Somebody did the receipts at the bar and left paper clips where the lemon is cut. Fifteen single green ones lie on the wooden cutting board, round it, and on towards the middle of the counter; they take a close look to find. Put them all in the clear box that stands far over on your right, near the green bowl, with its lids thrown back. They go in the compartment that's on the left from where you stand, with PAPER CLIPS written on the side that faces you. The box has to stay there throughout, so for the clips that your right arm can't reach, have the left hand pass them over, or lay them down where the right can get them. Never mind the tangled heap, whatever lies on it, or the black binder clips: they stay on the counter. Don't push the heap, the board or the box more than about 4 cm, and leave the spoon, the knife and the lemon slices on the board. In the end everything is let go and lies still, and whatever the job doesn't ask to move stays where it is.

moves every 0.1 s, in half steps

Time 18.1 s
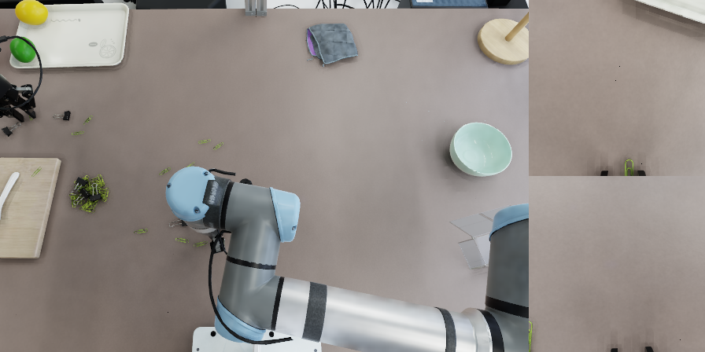C570 R473694287500600500527500404027 L348695360500600500594500535027

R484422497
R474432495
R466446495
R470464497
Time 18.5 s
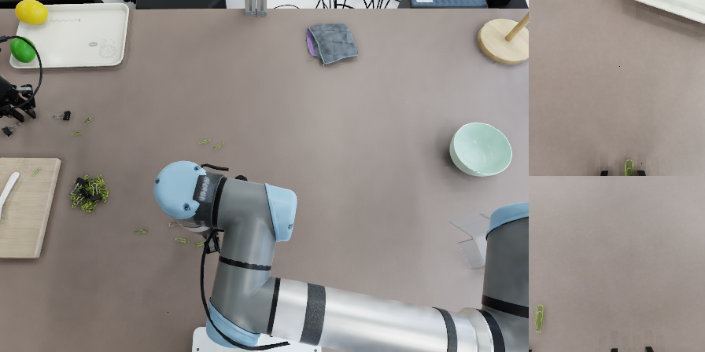C570 R471687286500600500527500404027 L348695360500600500594500535027

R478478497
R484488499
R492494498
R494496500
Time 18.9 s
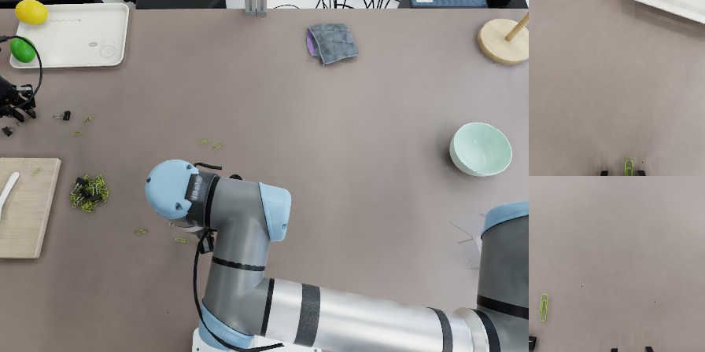C570 R469686286500600500528500404027 L348695360500600500594500535027

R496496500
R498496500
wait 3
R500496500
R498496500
